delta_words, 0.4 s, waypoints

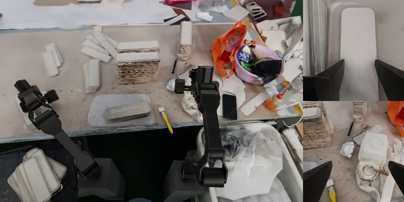R 205 679 528, 1 65 76, 100 3 -3, 86. L -623 930 574, -25 88 41, 86 0 51, 46. Camera 947, 1 84 54, 100 -2 0

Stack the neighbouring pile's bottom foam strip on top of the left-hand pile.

R right 0 tipaway 0 L up 7 ccw 1 open 20
